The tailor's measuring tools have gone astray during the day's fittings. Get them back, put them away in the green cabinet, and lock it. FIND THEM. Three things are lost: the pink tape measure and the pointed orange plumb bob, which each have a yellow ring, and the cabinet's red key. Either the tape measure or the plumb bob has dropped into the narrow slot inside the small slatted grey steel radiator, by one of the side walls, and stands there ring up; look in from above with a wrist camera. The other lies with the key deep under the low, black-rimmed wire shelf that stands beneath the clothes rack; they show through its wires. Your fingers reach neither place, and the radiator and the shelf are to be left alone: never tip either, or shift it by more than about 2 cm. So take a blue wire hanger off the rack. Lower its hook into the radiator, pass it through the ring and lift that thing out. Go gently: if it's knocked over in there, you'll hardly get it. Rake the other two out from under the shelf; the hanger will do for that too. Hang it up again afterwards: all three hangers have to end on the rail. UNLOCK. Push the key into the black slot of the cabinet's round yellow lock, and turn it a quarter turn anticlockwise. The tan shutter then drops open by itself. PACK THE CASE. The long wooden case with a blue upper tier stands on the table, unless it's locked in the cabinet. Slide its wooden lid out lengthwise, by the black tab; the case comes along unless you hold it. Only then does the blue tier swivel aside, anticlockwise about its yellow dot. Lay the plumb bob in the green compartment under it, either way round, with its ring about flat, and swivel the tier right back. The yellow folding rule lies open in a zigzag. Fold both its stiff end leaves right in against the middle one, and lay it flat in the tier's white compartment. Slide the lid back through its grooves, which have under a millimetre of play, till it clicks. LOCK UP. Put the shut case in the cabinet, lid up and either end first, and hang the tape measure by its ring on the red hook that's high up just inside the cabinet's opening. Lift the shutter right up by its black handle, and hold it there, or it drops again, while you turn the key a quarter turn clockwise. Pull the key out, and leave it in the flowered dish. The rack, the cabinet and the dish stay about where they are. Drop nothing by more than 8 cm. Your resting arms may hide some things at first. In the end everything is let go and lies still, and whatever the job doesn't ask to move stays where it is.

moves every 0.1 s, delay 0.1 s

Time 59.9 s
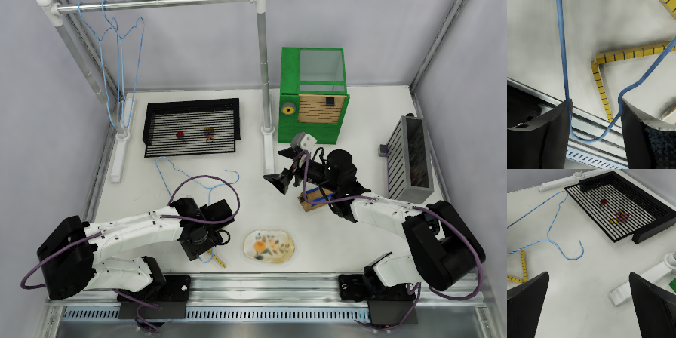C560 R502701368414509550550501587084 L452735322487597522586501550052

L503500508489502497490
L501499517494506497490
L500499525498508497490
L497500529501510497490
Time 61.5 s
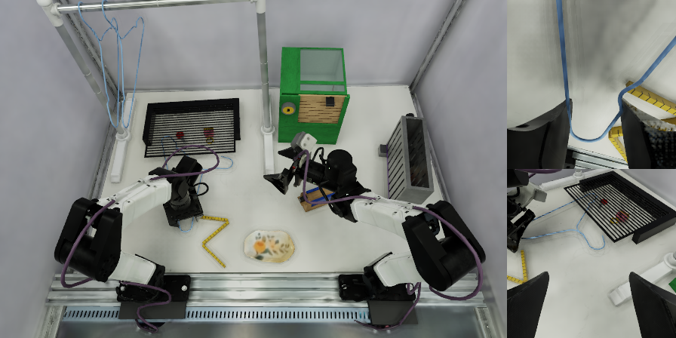C560 R502701368414509550550501587084 L436740346488598516594507532052

L495499529502504497490
L498498524502503497490
L500498522502503497490
L501498520503503497490
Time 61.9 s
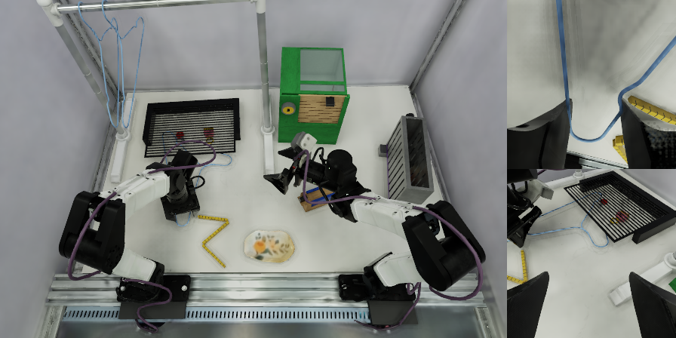C560 R502701368414509550550501587084 L433741350487598516595507530051

L500498521503502496490
L499499521503502496490
L499499522502502496490
L500499522503502496490
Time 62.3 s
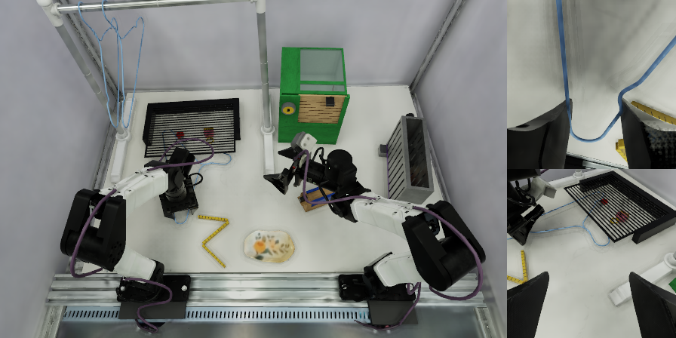C560 R502701368414509550550501587084 L432741353488598516596508528051

L501498521503501496490
L503498518503501496490
L504498516503501497490
L505498515503501497490
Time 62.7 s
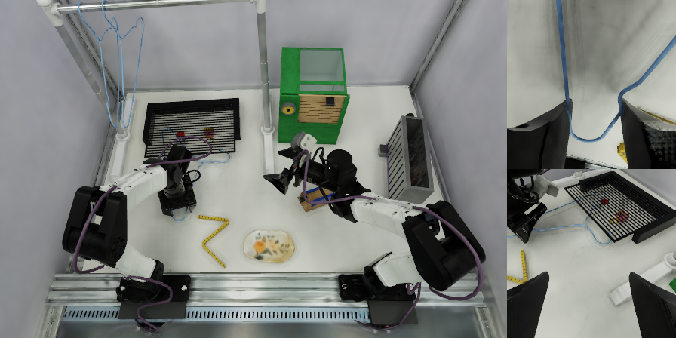C560 R502701368414509550550501587084 L430741355488598516596507528051

L505498514503501497490
L505498514503501497490
L505498514503500497490
L504498512503500497490
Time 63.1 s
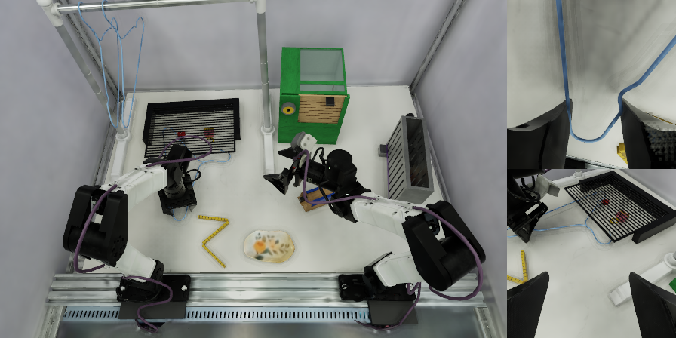C560 R502701368414509550550501587084 L431741356488598516596507527051

L503499508502500497490
L501500503
hold
hold
